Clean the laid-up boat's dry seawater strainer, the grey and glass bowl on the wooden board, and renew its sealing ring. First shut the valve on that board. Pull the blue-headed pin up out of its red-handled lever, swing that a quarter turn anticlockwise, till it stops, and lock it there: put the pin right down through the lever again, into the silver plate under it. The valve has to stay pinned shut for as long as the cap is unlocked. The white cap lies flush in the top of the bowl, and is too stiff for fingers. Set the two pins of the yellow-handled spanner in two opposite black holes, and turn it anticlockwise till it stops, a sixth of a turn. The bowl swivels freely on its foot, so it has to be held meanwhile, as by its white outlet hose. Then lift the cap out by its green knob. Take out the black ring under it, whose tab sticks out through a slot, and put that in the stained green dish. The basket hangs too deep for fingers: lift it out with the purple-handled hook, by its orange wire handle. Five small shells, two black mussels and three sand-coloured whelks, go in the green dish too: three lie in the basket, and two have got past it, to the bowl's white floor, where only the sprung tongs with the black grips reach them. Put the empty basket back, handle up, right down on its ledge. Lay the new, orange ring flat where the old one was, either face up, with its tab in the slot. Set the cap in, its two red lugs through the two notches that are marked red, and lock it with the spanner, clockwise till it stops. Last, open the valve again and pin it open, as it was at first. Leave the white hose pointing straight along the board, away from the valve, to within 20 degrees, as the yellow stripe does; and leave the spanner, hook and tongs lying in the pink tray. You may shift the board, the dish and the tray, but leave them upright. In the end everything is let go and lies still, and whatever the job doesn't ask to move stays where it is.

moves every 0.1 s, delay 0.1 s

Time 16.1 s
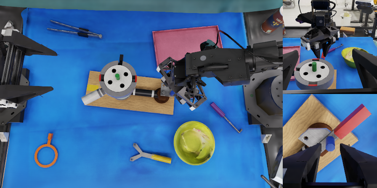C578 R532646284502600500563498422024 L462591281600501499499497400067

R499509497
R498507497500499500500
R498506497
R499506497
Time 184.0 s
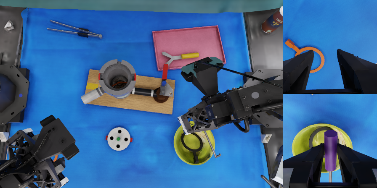C578 R544633261500600500593500537015 L452633238512599511564501423029

R468509481501510498490
R467515481501511498490
R470518483501510498490
R473522484501509499490
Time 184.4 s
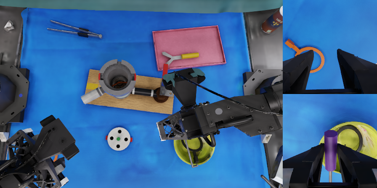C578 R533636256504600501597496523015 L452633238512599511564501423029

R475528484500510499490
R476530485500511500490
R479532486500510500490
R483530488500508501490
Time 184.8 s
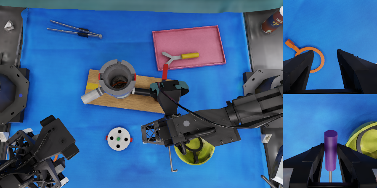C578 R525647252506600501599494510015 L452633238512599511564501423029

R486527489500507501490
R489522490500506501490
R492514492500504501490
R494510493
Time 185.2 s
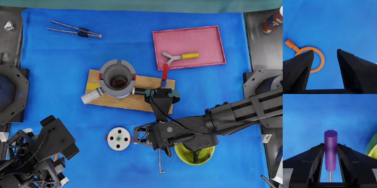C578 R520657250507600501600493502015 L452633238512599511564501423029

R494509494499501503490
R494509493499501503490
R496507494
R498507495500500502490
